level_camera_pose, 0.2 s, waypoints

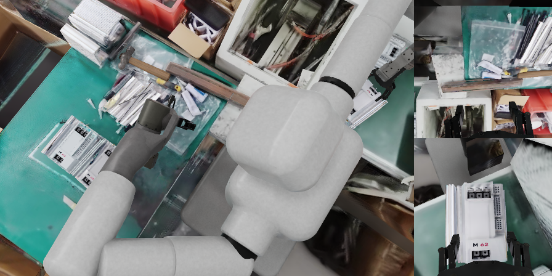R 555 1257 461, -44 83 -34, -60 1 80, 71. L -81 1056 302, 14 95 27, -90 0 44, 71. Camera 1414, 0 97 23, 100 0 0
R639814365456583466440501580071 L480764325514595527410500544071

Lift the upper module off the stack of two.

R638812366455583466440500580072 L480764325513595527410500544072
